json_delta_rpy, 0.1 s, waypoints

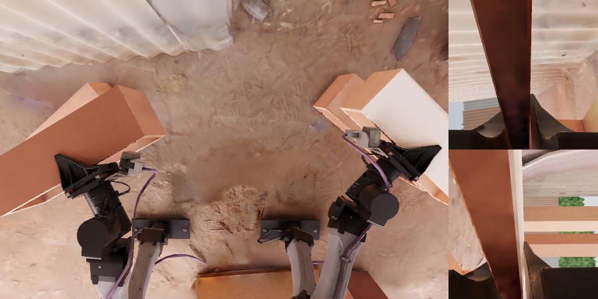R 356 -476 330, 74 -67 -1, 1 0 100, 11. L 351 323 401, 87 46 -18, -14 -12 -98, 10. Camera 490 -37 999, -20 4 -98, -1 -100 -3

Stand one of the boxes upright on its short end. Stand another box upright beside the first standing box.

{"right": {"position": {"x": 0.5, "y": 0.0, "z": -2.1}, "rotation": {"roll": 0.0, "pitch": 0.2, "yaw": 0.2}, "grip": 0.00}, "left": {"position": {"x": 5.1, "y": -33.6, "z": 1.2}, "rotation": {"roll": -6.6, "pitch": 1.1, "yaw": 1.9}, "grip": 0.00}}
